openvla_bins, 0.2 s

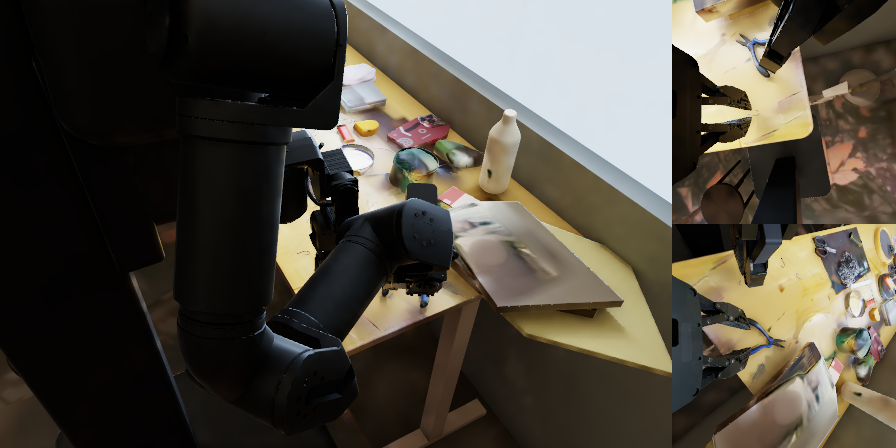R 134 116 986, 3 30 95, 100 5 -5, 37. L 1 108 1001, 0 73 68, -96 20 -21, 14. Camera 783, 0 -74 -68

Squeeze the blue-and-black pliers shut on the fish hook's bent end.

128 128 128 128 128 128 101 128 128 128 128 128 128 40
